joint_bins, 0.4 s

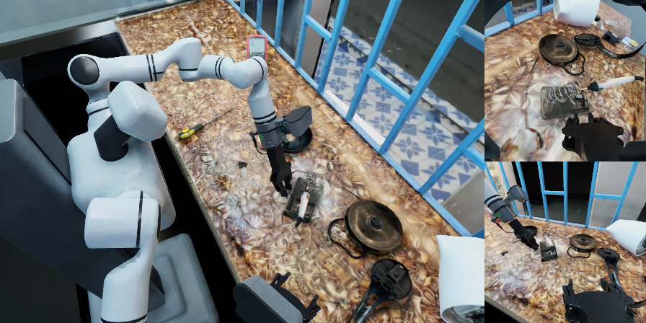R joints -26 79 -20 -103 -72 -103 142, 238 -418 138, 74 30 -60, 39 -92 2, 62. L joints -94 -101 111 57 97 76 -189, 371 -168 58, 8 -53 -84, -81 -52 25, 27. Camera 72 -502 754, 27 54 -80, 90 -44 0

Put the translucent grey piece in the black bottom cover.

128 128 128 128 128 128 128 255 114 137 132 114 115 163 180 108
